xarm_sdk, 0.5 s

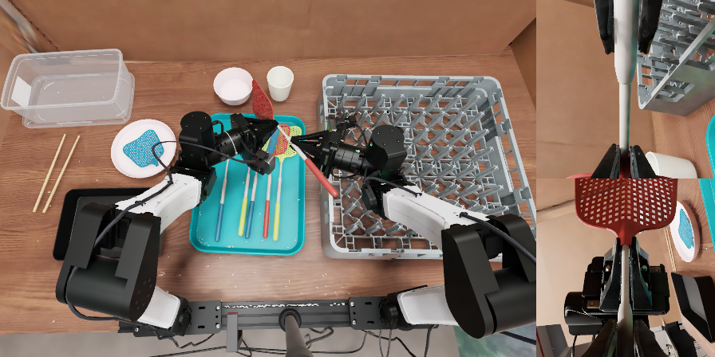R 359 -31 209, 37 93 -9, -27 1 -96, 8. L 410 19 196, 48 -86 -16, -28 2 -96, 8. Camera 70 35 793, 33 0 -94, -2 -100 -1
right.set_servo_cartesian([358.7, -30.7, 208.6, -95.4, 14.8, -22.9])
right.set_gripper_position(77)
left.set_servo_cartesian([410.2, 19.4, 195.6, -99.5, -13.1, -148.5])
left.set_gripper_position(76)

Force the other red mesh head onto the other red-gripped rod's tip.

right.set_servo_cartesian([359.6, -30.2, 208.8, -95.4, 14.9, -23.3])
right.set_gripper_position(0)
left.set_servo_cartesian([410.1, 19.4, 195.9, -99.3, -13.0, -148.8])
left.set_gripper_position(275)
